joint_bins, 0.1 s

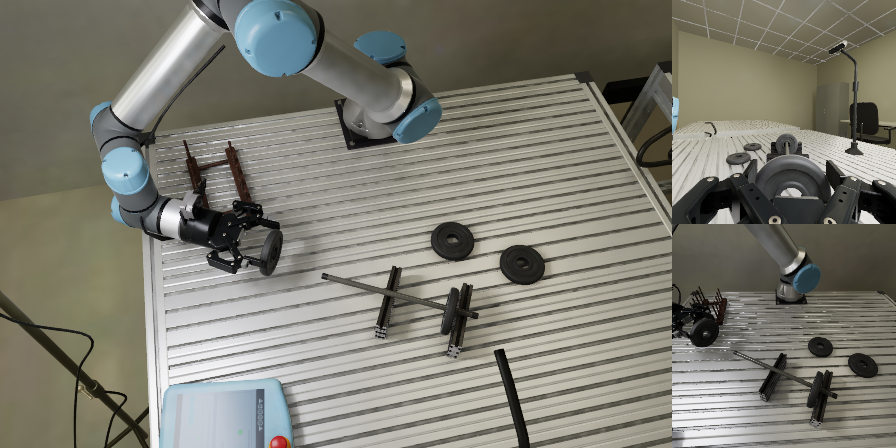R joints 12 -47 89 -41 -48 -1, 385 -308 132, 50 87 0, 87 -50 0, 85. Camera 997 -316 1126, -53 12 -84, 22 98 0

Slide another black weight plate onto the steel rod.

129 128 130 126 129 128 217
